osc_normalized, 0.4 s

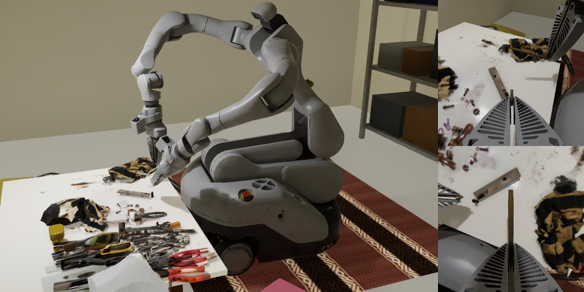R 436 -68 96, -4 -2 -100, 50 -87 0, 9. L 465 87 71, 36 -60 -72, -85 -53 2, 6. Base. Camera 672 1799 844, -24 -91 -34, -97 26 0

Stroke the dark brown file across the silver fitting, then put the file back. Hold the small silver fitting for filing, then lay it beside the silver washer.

[0.200, 0.005, -0.044, -0.002, -0.012, -0.346, 1.00, -0.025, 0.168, -0.004, 0.367, 0.238, 0.016, 1.00, 0.000, 0.000, 0.000]
